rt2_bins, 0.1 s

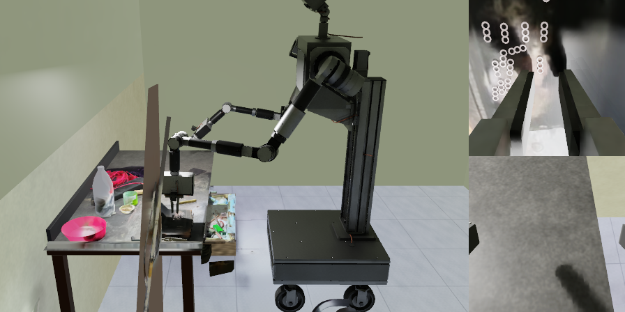R 716 -412 73, 74 0 -67, 0 -100 0, 82. L 695 378 38, 4 -2 -100, 100 1 4, 13. Base. Camera 440 2038 881, 1 -94 -34, -100 -1 0

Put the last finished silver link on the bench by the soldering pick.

0 128 128 128 128 128 128 0 128 128 127 128 128 128 217 128 128 128
